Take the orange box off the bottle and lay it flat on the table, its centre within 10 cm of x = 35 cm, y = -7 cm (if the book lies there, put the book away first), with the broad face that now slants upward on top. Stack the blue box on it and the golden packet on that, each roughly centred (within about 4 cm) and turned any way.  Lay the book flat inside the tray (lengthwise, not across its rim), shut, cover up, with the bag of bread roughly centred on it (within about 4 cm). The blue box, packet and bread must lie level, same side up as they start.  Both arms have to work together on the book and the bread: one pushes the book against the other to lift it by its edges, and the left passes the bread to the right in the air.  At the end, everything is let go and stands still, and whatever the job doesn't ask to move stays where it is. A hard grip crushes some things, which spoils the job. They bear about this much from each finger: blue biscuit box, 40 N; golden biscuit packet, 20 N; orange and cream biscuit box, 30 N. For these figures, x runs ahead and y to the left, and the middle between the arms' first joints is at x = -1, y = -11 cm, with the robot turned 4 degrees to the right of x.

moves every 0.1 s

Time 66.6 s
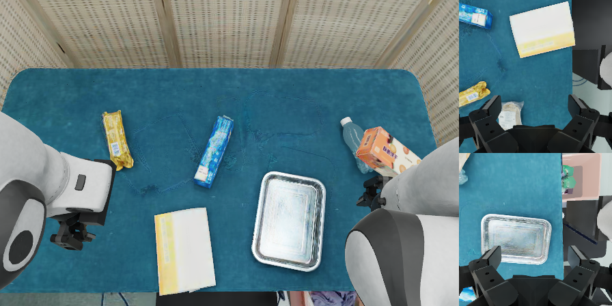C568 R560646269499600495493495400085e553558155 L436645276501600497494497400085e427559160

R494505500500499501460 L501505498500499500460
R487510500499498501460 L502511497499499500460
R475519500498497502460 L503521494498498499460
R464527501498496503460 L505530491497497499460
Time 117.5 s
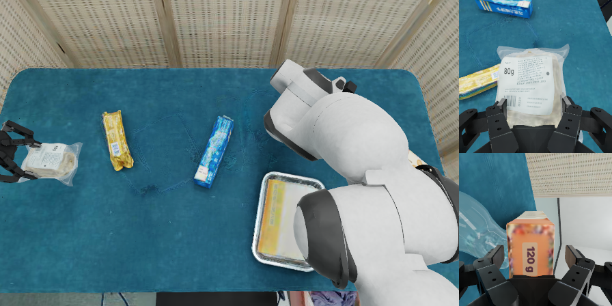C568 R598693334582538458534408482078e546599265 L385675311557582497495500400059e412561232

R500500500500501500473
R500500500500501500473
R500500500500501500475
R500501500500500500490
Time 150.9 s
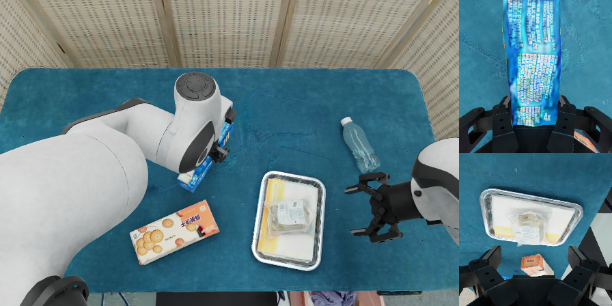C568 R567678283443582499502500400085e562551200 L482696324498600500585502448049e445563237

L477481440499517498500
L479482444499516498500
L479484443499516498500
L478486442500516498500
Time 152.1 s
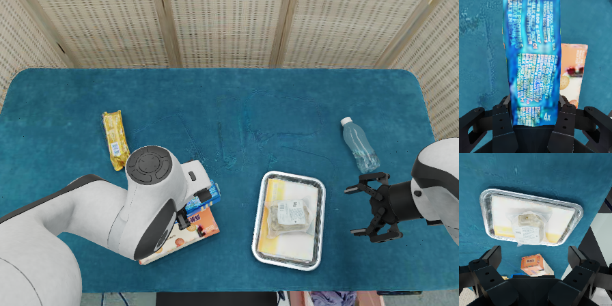C568 R567678283443582499502500400085e562551200 L466695286498600499546500411049e436552210

L486500465501505498500
L489502471501503498500
L492502476
L493502480
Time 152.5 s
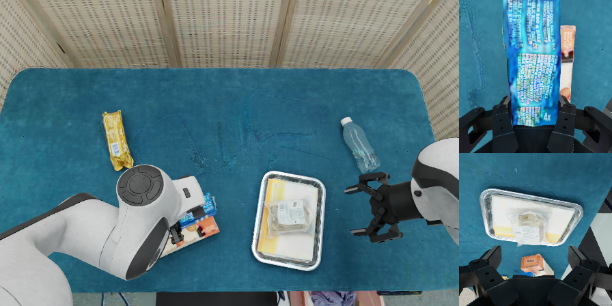C568 R567678283443582499502500400085e562551200 L463697280498600500541500409049e435551207

L495502483
L495502484
L495502485
L496502486
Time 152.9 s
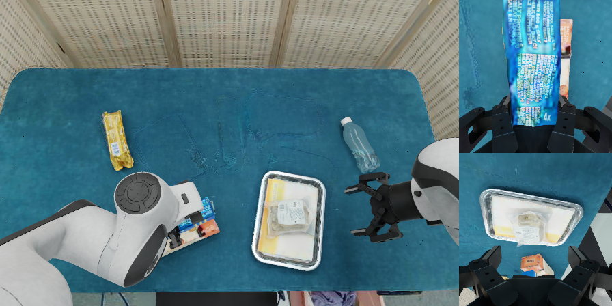C568 R567678283443582499502500400085e562551200 L462699278499600500540501409049e435551207

L496502487
L497502488
L497501489
L497500490
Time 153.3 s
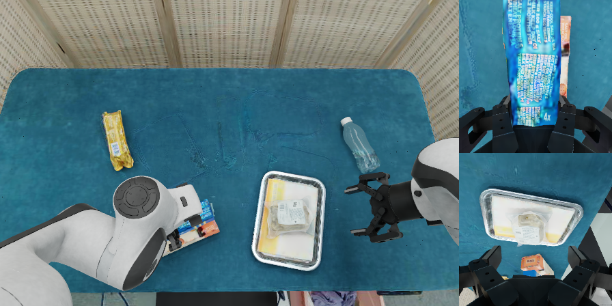C568 R567678283443582499502500400085e562551200 L462700277499600501540501409049e435551207

L498499490
L498499491
L498498492
L499498493
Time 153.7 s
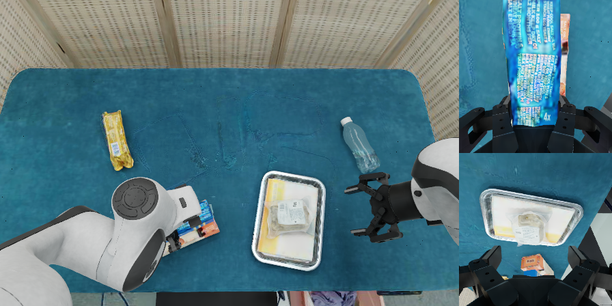C568 R567678283443582499502500400085e562551200 L462700276499600500541500409049e435551207

L499497494
L499497494
L499497494
L499497494
L499497494
L499497494
L499496496
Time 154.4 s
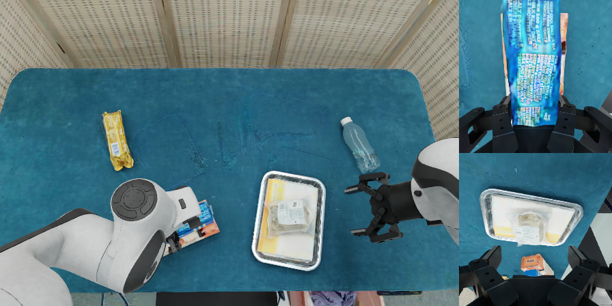C568 R567678283443582499502500400085e562551200 L462701275500600499542500409049e435551207

L499496498
L498496499
L498497499
L498497499
L499497499
L499497500
L499497500
L499497500
L499497500
L499497500
L498497499
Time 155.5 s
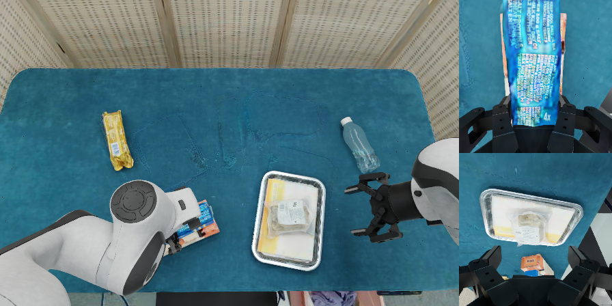C568 R567678283443582499502500400085e562551200 L462700275500600500542500409049e435551206

L498497499
L498498499
hold
hold
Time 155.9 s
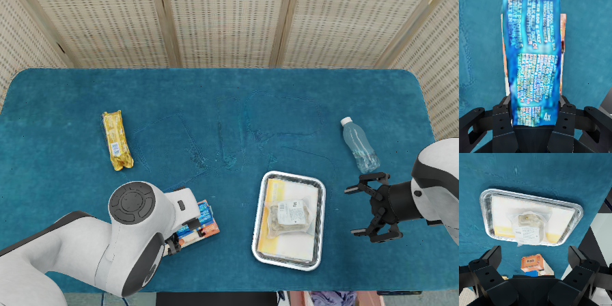C568 R567678283443582499502500400085e562551200 L462699275500600500542500409049e434551205

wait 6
L500501500
L499503500
L499506500
L498508501
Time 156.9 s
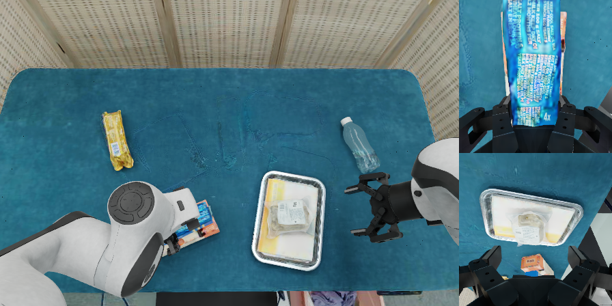C568 R567678283443582499502500400085e562551200 L461700275500600500542500409049e434551205

L499510501
L499512502
L500513503
L501513504
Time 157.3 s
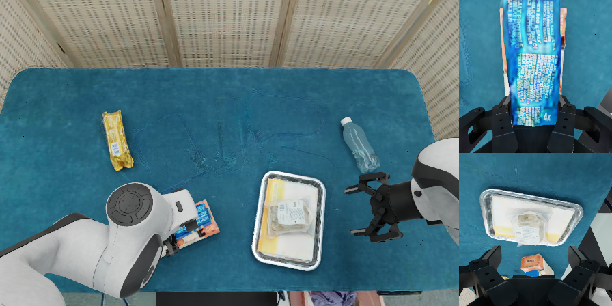C568 R567678283443582499502500400085e562551200 L460700274500600500542500409049e434551205

L502513504500501500537
L502513504499501500537
L502512504499501500535
L502511504499500500523
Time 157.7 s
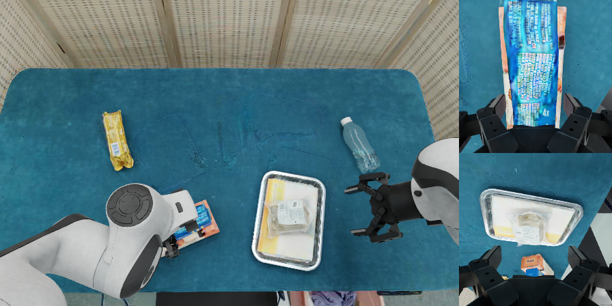C568 R567678283443582499502500400085e562551200 L460701274500600500542500409080e435551205

L502511504499500500511
L502511504
L502507504
L502502504
L502491505
L501480506
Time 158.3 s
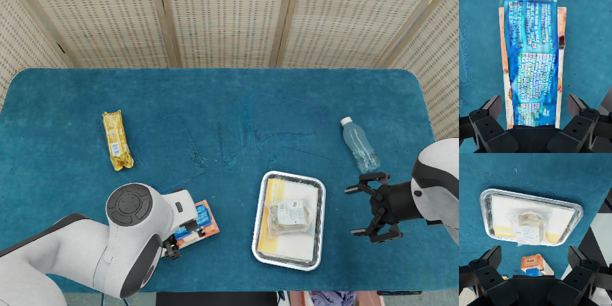C568 R567678283443582499502500400085e562551200 L460700274500600500542500409085e434551204

L496474513500495500500
L490471520500490500500
L482479530500483500500
L476488536499478500500
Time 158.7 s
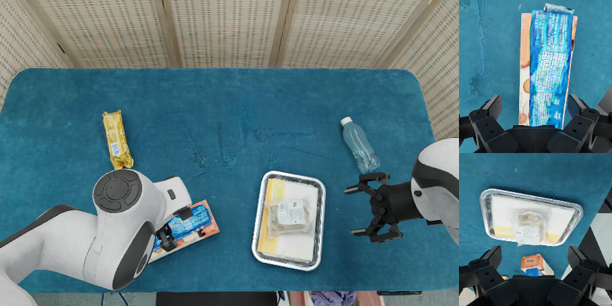C568 R567678283443582499502500400085e562551200 L457692279501600501550501413085e432551198

L481497530499481501500
L480503533498480501500
L479508536497478501500
L483511532497481501500
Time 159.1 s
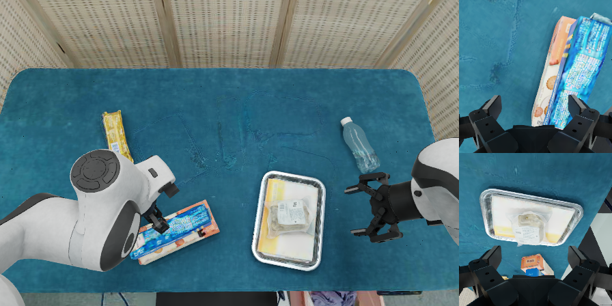C568 R567678283443582499502500400085e562551200 L451689287502600503565501424085e432551200

L479513537496480502500
L477514540496478502500
L481514535496481502500
L478513539496480502500
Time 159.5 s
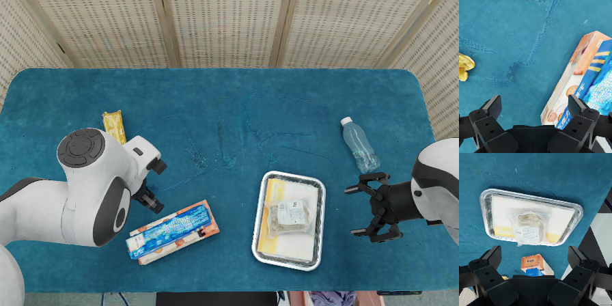C568 R567678283443582499502500400085e562551200 L445689296502600502579500438085e432551207

L475514541496478502500
L478513536497482503500
L475514538497480503500
L473515541497478503500
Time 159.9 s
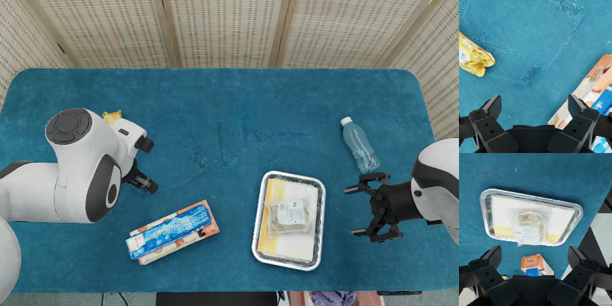C568 R567678283443582499502500400085e562551200 L439688305503600503589499455085e431552214

L477515535496482503500
L474515538496481503500
L472515541496479503500
L476515535497482503500
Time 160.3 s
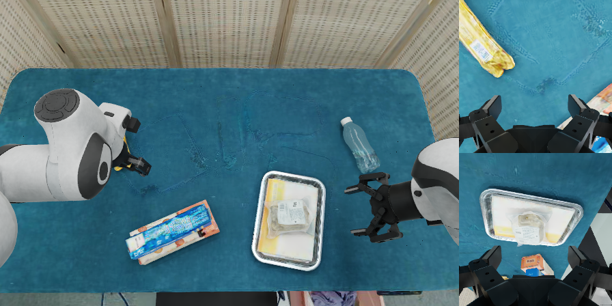C568 R567678283443582499502500400085e562551200 L433688314503600502596498472085e430554220

L473516538497480503500
L472517541496478503500
L476517535496481503500
L474520538496480503500
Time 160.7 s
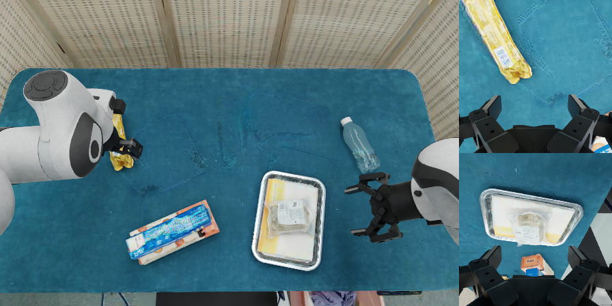C568 R567678283443582499502500400085e562551200 L426688323502600502599498490085e429557227

L472524541497477503500
L477524534497481502500
L476530536497480502500
L476533535496478502500
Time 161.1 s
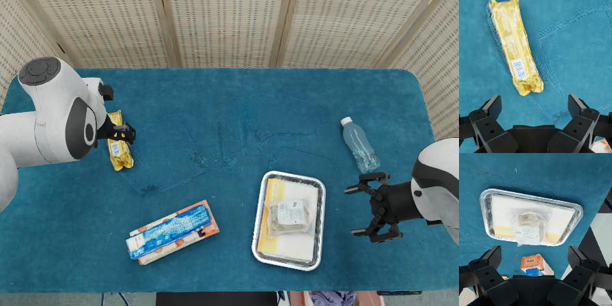C568 R567678283443582499502500400085e562551200 L420690331502600503600498508085e428560234

L479532532496480502500
L480534530497482502500
L483535527497485502500
L484534523497487502500
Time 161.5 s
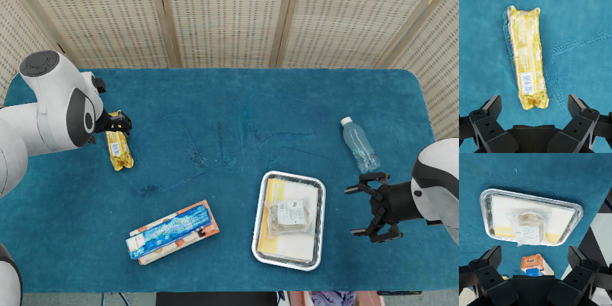C568 R567678283443582499502500400085e562551200 L416695338502600502597498524085e428564242

L486531520497488502500
L488530517498491502500
L490528513498493502500
L491527511498494502500
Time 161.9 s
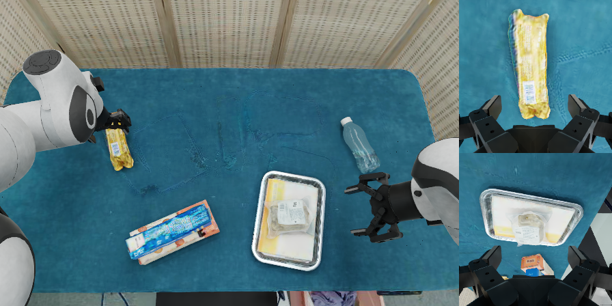C568 R567678283443582499502500400085e562551200 L414699341502600501596498530085e427568246

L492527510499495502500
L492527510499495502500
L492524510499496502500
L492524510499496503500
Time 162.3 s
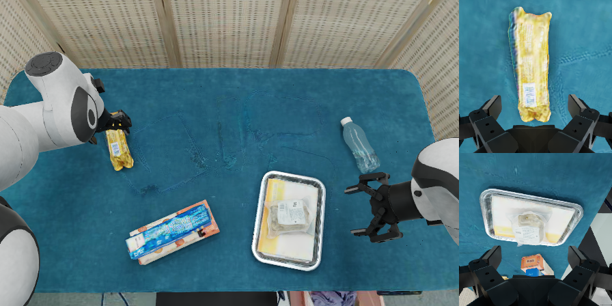C568 R567678283443582499502500400085e562551200 L414702341503600500595498531085e427569248

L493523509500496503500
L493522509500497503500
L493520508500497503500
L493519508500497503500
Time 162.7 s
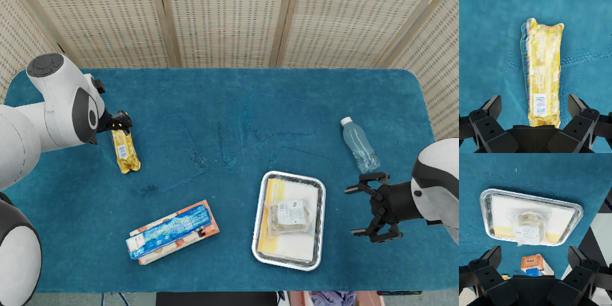C568 R567678283443582499502500400085e562551200 L414703341502600500595498531085e427569248

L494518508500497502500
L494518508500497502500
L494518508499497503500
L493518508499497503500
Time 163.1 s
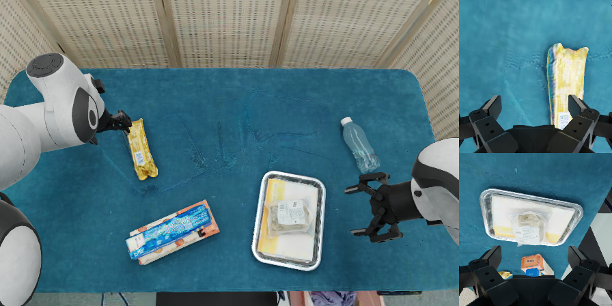C568 R567678283443582499502500400085e562551200 L414703341502600500595498532085e427569248

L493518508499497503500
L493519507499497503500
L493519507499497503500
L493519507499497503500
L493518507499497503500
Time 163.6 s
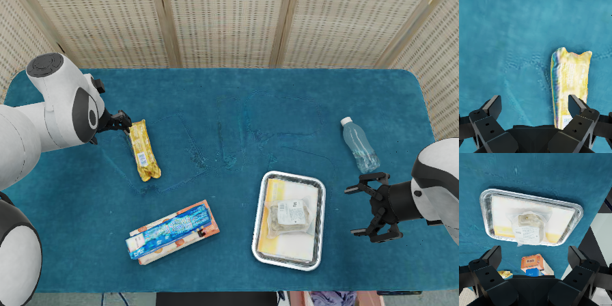C568 R567678283443582499502500400085e562551200 L414703341502600500595498532085e427570249

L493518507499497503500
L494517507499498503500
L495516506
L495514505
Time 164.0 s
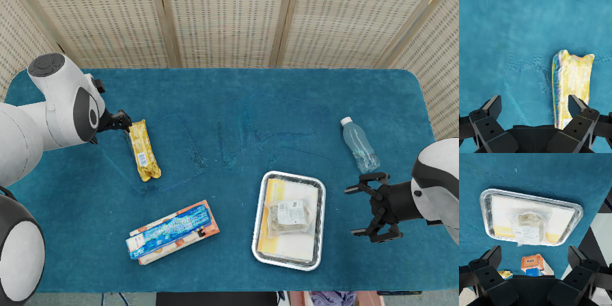C568 R567678283443582499502500400085e562551200 L413704342502600500594498533085e427571250

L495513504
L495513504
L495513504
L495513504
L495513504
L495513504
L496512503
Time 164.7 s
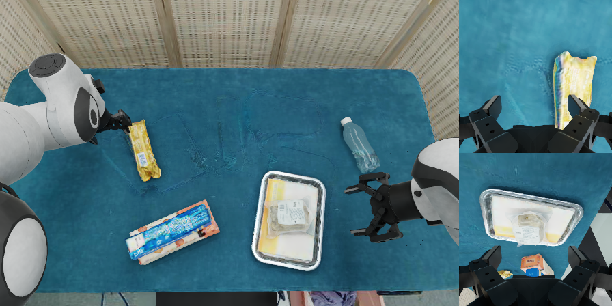C568 R567678283443582499502500400085e562551200 L413705342502600500594498534085e427571251

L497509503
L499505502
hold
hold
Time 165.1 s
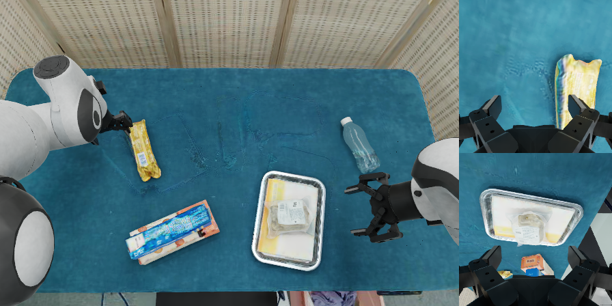C568 R567678283443582499502500400085e562551200 L412708343501600499594499534085e428573253

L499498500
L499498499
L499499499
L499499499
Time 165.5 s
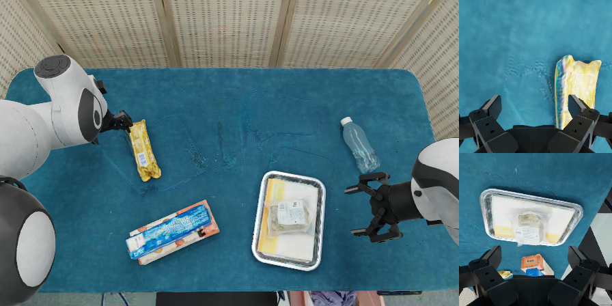C568 R567678283443582499502500400085e562551200 L412708343500600499594500534085e428573253

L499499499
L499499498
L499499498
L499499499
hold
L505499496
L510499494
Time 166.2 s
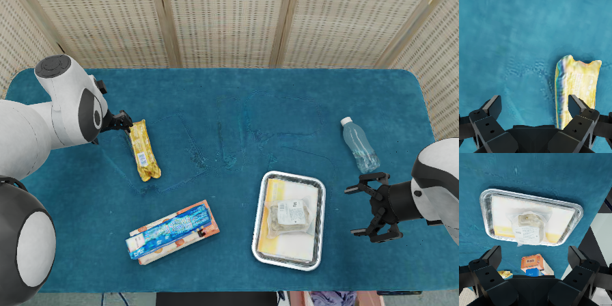C568 R567678283443582499502500400085e562551200 L413708343500600499594500534085e428573253

L523499489
L532499484500499500500
L528499483
L527497480
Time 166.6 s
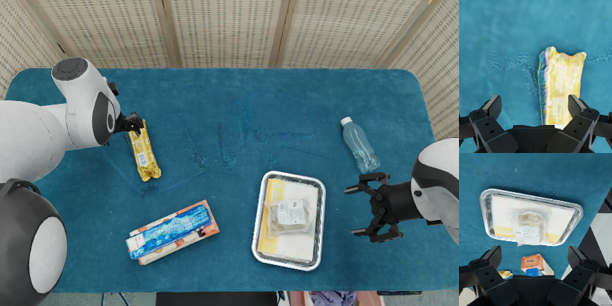C568 R567678283443582499502500400085e562551200 L421709343500600499594501535085e431573252

L523494480
L521492479
L519491480
L514491482
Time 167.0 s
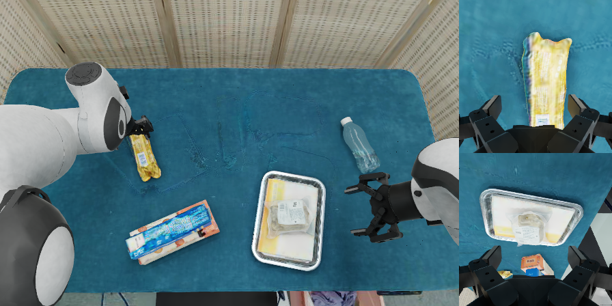C568 R567678283443582499502500400085e562551200 L427709340500600499594501535085e434572251

L511492484501499500500
L509492485
L509493485
L509493485
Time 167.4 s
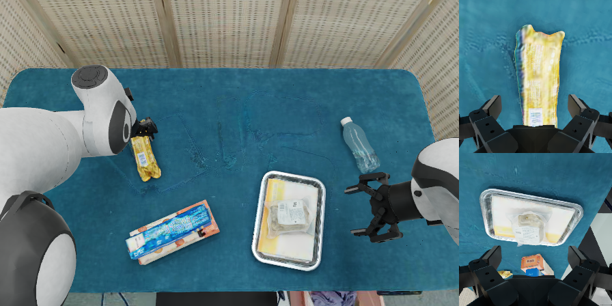C568 R567678283443582499502500400085e562551200 L430709339499600500593501536085e435571250

L510493485
L508493485
L506493486
L504493487
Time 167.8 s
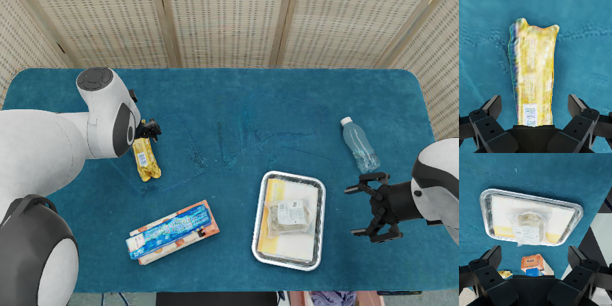C568 R567678283443582499502500400085e562551200 L433709338499600500593501536085e436571250

L502493488
L501493489
L501493489
L501493489
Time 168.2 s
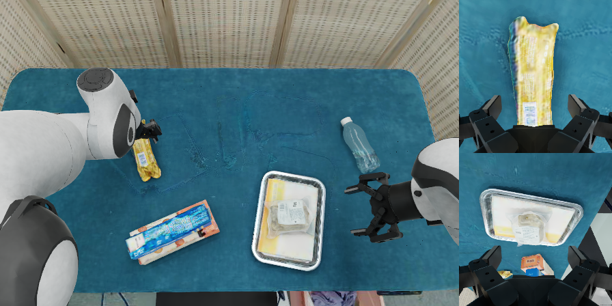C568 R567678283443582499502500400085e562551200 L433709337499600500593501536085e436570249

L501493490
L501494493
L501497496
hold
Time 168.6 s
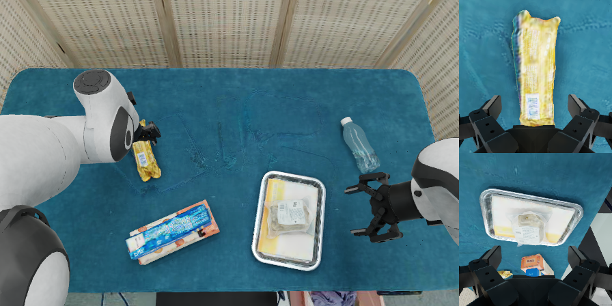C568 R567678283443582499502500400085e562551200 L433707335500600500593500536085e435568246

L501502501
L501503502
L501503502
L501503502
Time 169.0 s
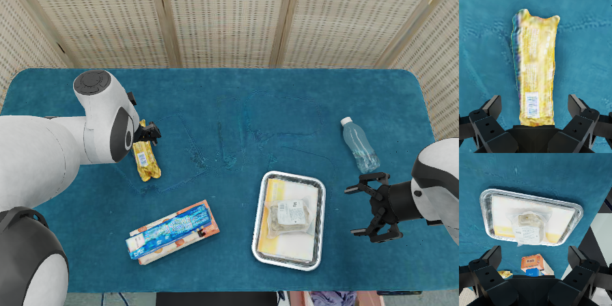C568 R567678283443582499502500400085e562551200 L433707334500600500593500536085e435568246

L500503502
L499503503
L499503502
L499503502
L499503502
L499504503
L499506504
L498510506
L497515508
L497522508
L497527509
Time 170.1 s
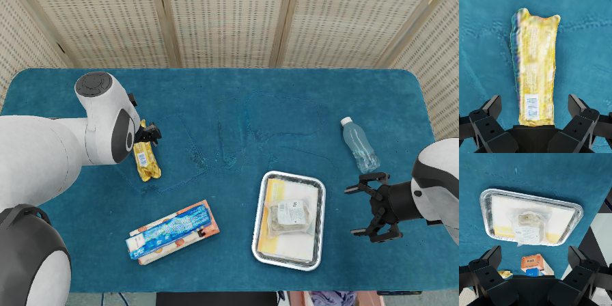C568 R567678283443582499502500400085e562551200 L433709334499600500593500536085e435569247

L498529509
L499529509
L499524510
L499520511
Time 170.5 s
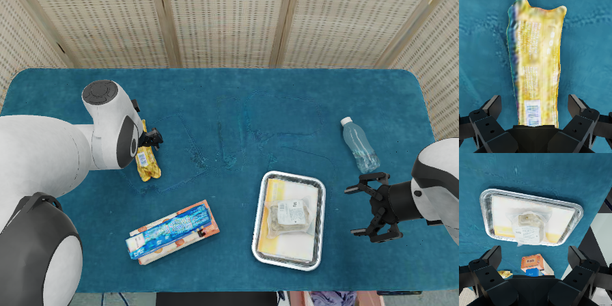C568 R567678283443582499502500400085e562551200 L433715334498600500593501536085e436572251

L499514511499500498477
L499510511500500498477
L499507510500500498479
L499507510500500498494
